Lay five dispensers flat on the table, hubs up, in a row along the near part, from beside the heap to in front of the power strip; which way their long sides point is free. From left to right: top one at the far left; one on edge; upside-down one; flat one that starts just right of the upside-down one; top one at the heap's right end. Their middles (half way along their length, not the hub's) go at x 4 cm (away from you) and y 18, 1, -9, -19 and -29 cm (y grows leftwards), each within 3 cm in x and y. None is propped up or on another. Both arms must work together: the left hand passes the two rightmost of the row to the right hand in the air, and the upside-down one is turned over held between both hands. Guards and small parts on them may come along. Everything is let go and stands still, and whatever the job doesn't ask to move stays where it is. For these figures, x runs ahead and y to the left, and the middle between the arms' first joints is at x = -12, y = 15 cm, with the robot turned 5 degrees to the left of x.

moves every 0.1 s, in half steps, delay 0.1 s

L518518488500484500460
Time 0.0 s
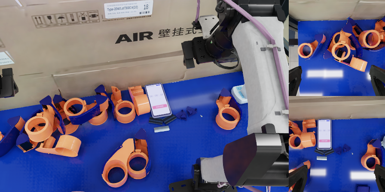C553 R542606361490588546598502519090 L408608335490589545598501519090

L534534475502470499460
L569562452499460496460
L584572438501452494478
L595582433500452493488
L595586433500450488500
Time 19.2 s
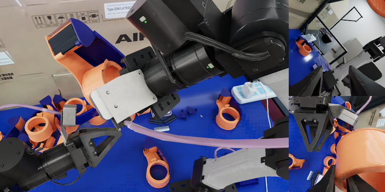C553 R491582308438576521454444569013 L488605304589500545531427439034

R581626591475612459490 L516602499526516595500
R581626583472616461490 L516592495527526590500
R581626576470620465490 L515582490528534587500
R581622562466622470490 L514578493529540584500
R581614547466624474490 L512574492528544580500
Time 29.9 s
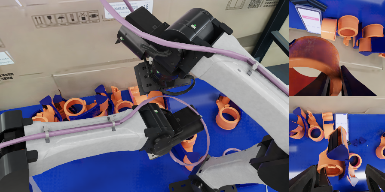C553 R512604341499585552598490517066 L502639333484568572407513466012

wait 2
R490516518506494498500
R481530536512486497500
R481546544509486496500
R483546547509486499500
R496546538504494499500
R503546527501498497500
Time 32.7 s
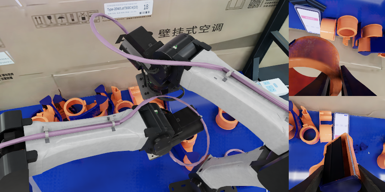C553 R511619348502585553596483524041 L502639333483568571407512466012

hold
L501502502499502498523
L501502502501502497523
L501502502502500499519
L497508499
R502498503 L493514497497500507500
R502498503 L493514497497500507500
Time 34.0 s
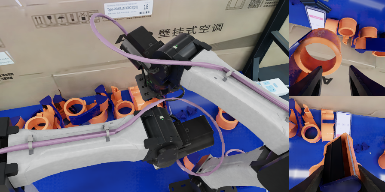C553 R511619347500586552595484526041 L503630323486569571410522461034

R598566474454510470490 L366530514501410432500
R617584464442510469490 L371534522500410431500
R625594461431510478490 L393530527502412427500
R621594459427508488490 L403528530504414426500
R617592460427508502490 L411528536504416426500
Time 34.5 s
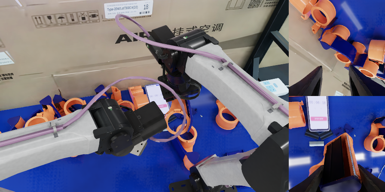C553 R532630348520594529596475514041 L476634327476575561456548424034

R611590458429506513490 L416528543504418426500
R608588461434508524490 L424528552506418425500
R604582466441510534490 L430528558506418425500
R595572477455512537490 L438532566506418425500
R584560493469514537490 L444534572506418425500
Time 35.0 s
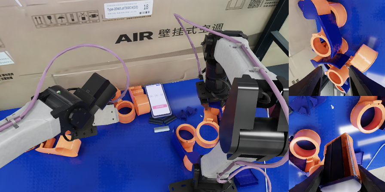C553 R561647346516598487599484502041 L454640336476584549524554419034

R553560501484508530490 L449524586509418425500
R532570501489506524490 L452516598511418426500
R503578493493500519490 L460508600514424434500
R488584489494498516490 L465502599516430440500
R480582484494498513490 L473510568510448457500
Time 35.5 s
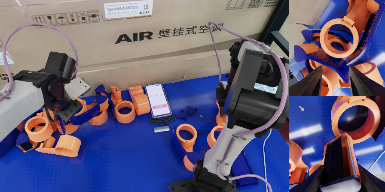C553 R575660347505597478600494493041 L438645350484590540580535451034

R480580484494498513490 L477520541502462470500
R476578475490498514490 L491514523501478483500
R473586465484498515490 L500502519502488489500
R473584470485498514490 L503494519505494492500
R474580471485498514490 L503490519506496494500
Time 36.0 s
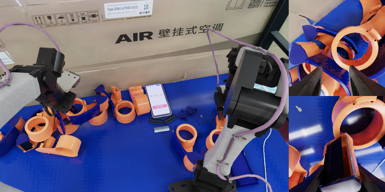C553 R574663346505598479600493493041 L433649355488592536591525467034

R474578471485498514490 L502492518506496494500
R474578471484498515490 L503494515506496494500
R474578471484498515490 L502496513504496495500
R474578471485498517490 L499498510
R474578471485498517490 L500498507
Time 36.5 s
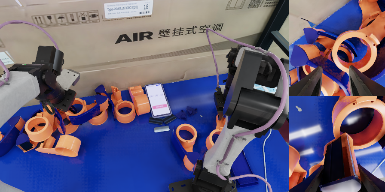C553 R574663346506598479600493493041 L434648357490592538592523469034

R474578471484498515490
R474578471484498515490
R474578471485498517490
R474578471484498515490
R485536484493498507490
R494492494500500500490
R491484489496500505490
R486478485491500508490
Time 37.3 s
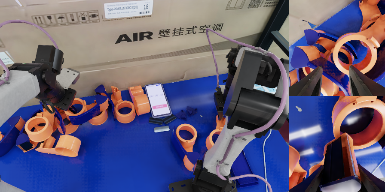C553 R575663346506598479599493493041 L434648357490592538593522470034

R476478478487500513490
R464480464481498519490
R461492454479498519490
R461498454480498518490
R466500462485500517490
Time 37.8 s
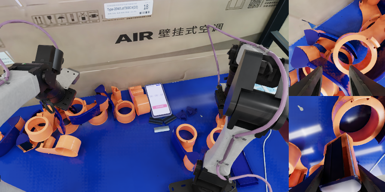C553 R575661346505597478600493493041 L434648357490592538593522470034

R467500464487500516490
R468500466487500516490
R470500465485498514490
R470500465485498514490
R470500465485498514490
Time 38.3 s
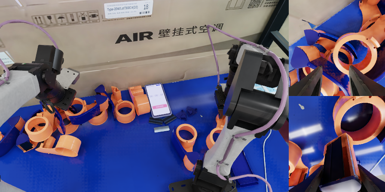C553 R574661346504597478600494493041 L434648357490592538593522470034

R473500470487500513490
R479498478489498509490
R487498487494498506490
R493498493
hold
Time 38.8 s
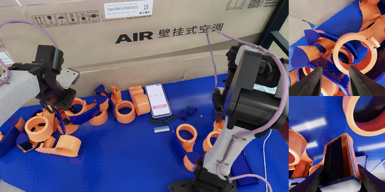C553 R570661342499596472600499493041 L434648357490592538593522470034

hold
hold
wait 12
R511502495502526499490 L499512510502500499500
R520500487503550501490 L499524520506502498500
R527500483506564501490 L496534524
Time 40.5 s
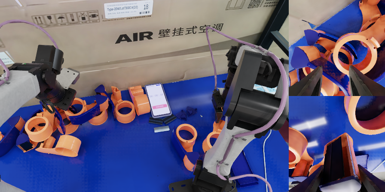C553 R571660341497596472600500490041 L434648358490592539593523470034

R527500480506568501490 L496544519
R521502484504560502490 L495548515
R515502490504552502490 L496546512
R511504495503540501490 L496544512
R506504498503530501490 L496544512
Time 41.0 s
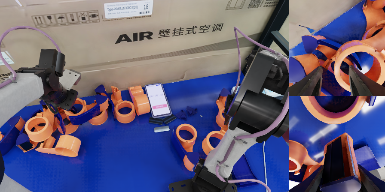C553 R577660337488596476590500456041 L433654362490591541593523470034

R505516504504518499490 L497544507499500498500
R504528507504512499490 L498544501494500499500
R503536508503508501490 L498534497
R503540508503508501490 L498524494
R503542508501506502490 L498516494
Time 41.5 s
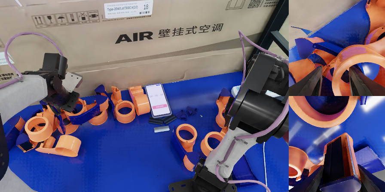C553 R577663337487597478586500450041 L433659363490591540593523470034

R502544506499506503490 L498514494
R502544506499506503490 L498516494
R502542506501506502490 L499516491
R501538504501506502490 L499514491
R501536504499506503490 L500512493
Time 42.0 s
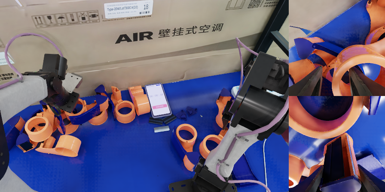C553 R577669337487597479586500449041 L432660363491591539593522470034

R499532503499506503490 L499504498
R498528501498504504490
R498522501498504504490
R498516501498506504490
R498514501498506504490
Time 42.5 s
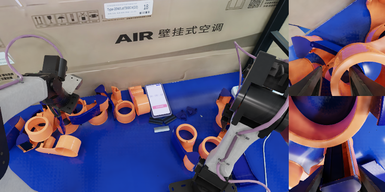C553 R577672337487597479586500449041 L432661363491592539593522470034

R497514499498504504490
R497514499498504504490
R499510498
R500506500
hold
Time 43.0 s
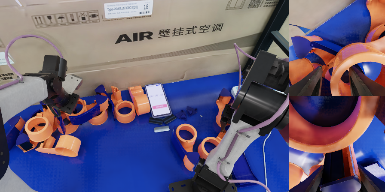C553 R577673337486597478586501449041 L432661363491592539593522470034

hold
hold
hold
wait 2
R501500502500500500526 L502500499500500500465
R501500502500500500526 L502502499500500500465
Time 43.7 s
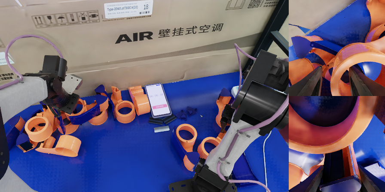C553 R577674337485596478585501448041 L432661363491592539593522470024

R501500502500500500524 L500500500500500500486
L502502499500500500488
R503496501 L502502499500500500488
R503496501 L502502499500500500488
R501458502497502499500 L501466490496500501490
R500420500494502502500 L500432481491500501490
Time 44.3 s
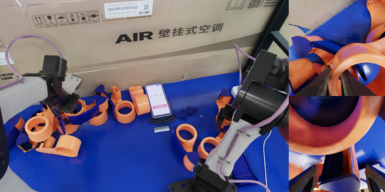C553 R577674337485596477585501448066 L432661363491592539593522470013

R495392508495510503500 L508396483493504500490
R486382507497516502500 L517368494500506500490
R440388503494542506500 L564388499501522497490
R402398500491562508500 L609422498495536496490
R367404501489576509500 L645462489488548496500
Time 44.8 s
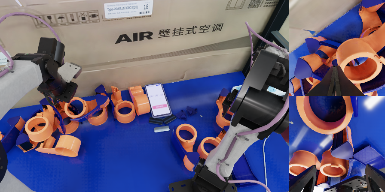C553 R577657342483597481578501437066 L437646363493593537591521464000

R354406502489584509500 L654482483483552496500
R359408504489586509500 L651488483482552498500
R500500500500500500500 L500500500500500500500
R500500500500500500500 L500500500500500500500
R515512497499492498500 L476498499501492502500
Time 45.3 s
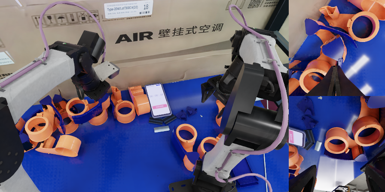C553 R558644344474596487554503416066 L461645361504596529578515440000

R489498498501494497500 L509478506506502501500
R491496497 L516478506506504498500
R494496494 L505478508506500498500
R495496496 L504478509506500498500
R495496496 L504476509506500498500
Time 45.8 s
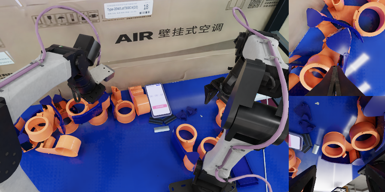C553 R559646344474596486555502417066 L459647361503596529579516440000

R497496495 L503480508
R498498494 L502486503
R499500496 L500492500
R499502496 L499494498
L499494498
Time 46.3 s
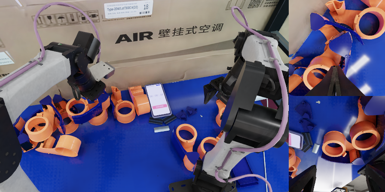C553 R558645344475596487556503417066 L460645362503595530579516441000

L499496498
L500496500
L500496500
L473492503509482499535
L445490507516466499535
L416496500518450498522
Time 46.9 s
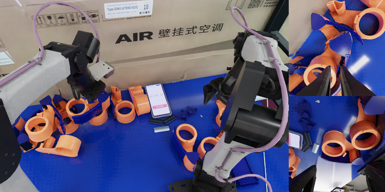C553 R558645344475596486556503417066 L459644362503595532580517443023

L396508494515440497500
L405516490511444498500
L418518491509452499500
L444520491504466499500
L459522488499476498500
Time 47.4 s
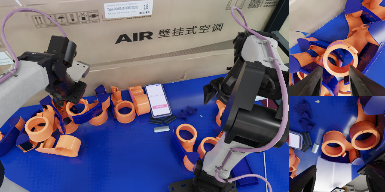C553 R558645344475596486556503417066 L442643359493592538594519470034

L477518491499486498500
L485516495498490501500
L492514495500494500500
L493514497
L493514497
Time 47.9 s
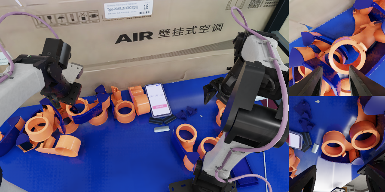C553 R558645344475596486556503417066 L439644358491592538595519476034

L492512498
L493510500
L494506502
L497504502
hold
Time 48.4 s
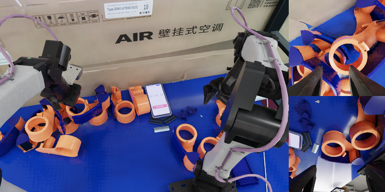C553 R558645344475596486556503417066 L438645358491592538596519478034

hold
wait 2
L492518505499498503500
L483532514
L477546513501496504500
L476552511
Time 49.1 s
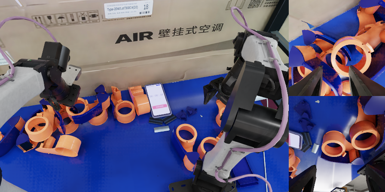C553 R558645344475596486556503417066 L436647359489592539596520480034

L484552513496500505500
L489546519496500505500
L495544525
L495544522
L497544514497504502500
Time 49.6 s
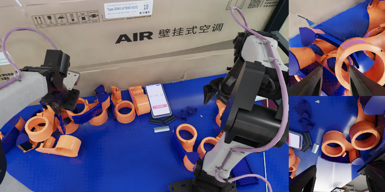C553 R558645344475596486556503417066 L433656360487592537596521483034

L501544509494504502500
L503534505494506502500
L504524502496506501500
L503516501496506501500
L504512499496506501500
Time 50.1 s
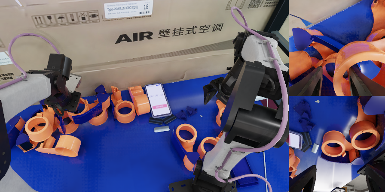C553 R558645344475596486556503417066 L433660362486592536596521483034

L504512499496506501500
L504512499496504501500
L504510499
L504508499
hold
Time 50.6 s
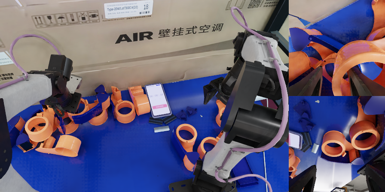C553 R558645344475596486556503417066 L433662362486593535596521482034

hold
hold
L507496500500502500466
L510494501500500500466
L507494500500500500486
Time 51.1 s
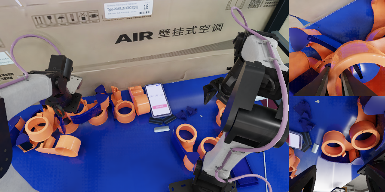C553 R558645344475596486556503417066 L433662362486593535596521481013

L504494499500500500488
L503494501500500500488
L503494501500500500488
R468474506498526504500 L502462492496500501490
R434448512494554506500 L502428482491500501490
R401426517492572510500 L507396486494502502490
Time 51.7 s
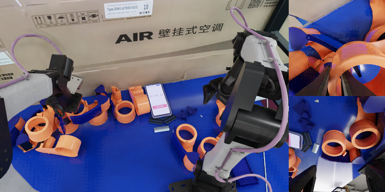C553 R557644344475596486553501415066 L434661361486594533596521480012

R381414523493584512500 L511376488498504501490
R378416522493584512500 L554402488494520499490
R383420522492580513500 L593432489490536499490
R397430524494570513500 L631464484483550499490
R409436528499562513500 L645484484478556500490
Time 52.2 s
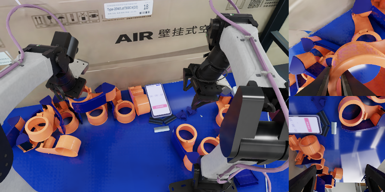C553 R535630346469595496517501402066 L444643363490594533592521468012

R432460520498544508500 L645494484477558501490
R452476517499528506500 L642490484477556501490
R473488517501518504500 L636486485478554500490
R485490521503512505500 L630484487481552500490
R491490523506508506500 L609486488481544500490
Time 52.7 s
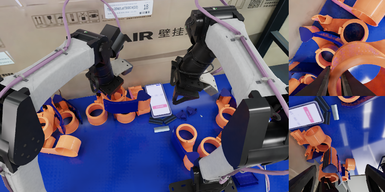C553 R524625346467594498498497400066 L475642363500597524573516433012

R493490522508504505500 L594488487484538501490
R493490522508502505500 L564494492488526500490
R493490522508502505500 L543498496494516502490
R493492519505502504500 L516498495496508501490
R494496513 L507496496
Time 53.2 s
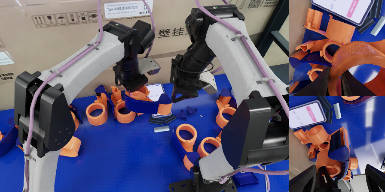C553 R524624348466594501496499400066 L493641364505598519557513419012

R497502507 L501494494
R499504503 L501494494
L501494497
L501494497
L501494497
